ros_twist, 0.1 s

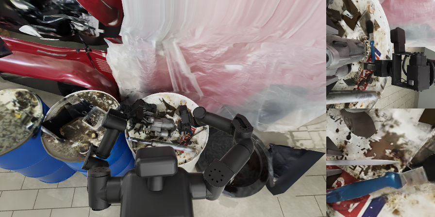R 405 -181 17, 0 0 -100, 0 -100 0, 21. L 441 29 169, 3 -81 -58, -100 -3 0, 65. Camera -120 -28 1176, 53 -2 -85, -4 -100 -1

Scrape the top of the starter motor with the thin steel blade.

right_twist: {linear: {x: -0.001, y: 0.002, z: 0.058}, angular: {x: -0.01, y: 0.02, z: 0.05}}
right_gripper: {position: 0.027}
left_twist: {linear: {x: -0.008, y: 0.033, z: 0.042}, angular: {x: 0.01, y: -0.03, z: -0.01}}
left_gripper: {position: 0.106}
